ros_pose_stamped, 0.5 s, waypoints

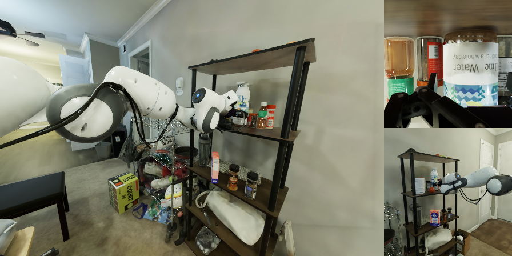R 981 -25 57, 96 -1 -28, 1 100 0, 87. Camera 289 -379 124, 67 71 -20, 73 -68 5
pose: {position: {x: 0.9806, y: -0.0250, z: 0.0567}, orientation: {x: 0.007, y: 0.800, z: -0.002, w: 0.600}}
gripper: {position: 0.0873}

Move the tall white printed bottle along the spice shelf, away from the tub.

pose: {position: {x: 0.9991, y: -0.0231, z: 0.0520}, orientation: {x: 0.003, y: 0.804, z: -0.007, w: 0.595}}
gripper: {position: 0.0876}
